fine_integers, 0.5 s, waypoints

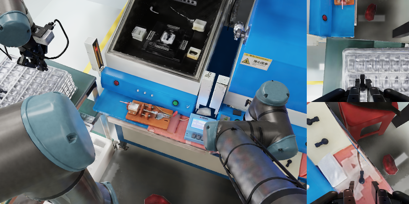R 504 -194 51, 1 0 -100, -79 61 0, 34. L 435 508 243, 1 0 -100, -100 -2 -1, 13. Camera 15 -50 937, 51 20 -84, 36 -93 0
50439,-19376,5055,-13806,28174,-52,3447,43485,50840,24255,-22451,21898,-29,1281

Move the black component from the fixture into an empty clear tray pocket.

50330,-19507,4845,-13783,28245,-42,3447,43204,52445,24496,-22415,21920,-48,8
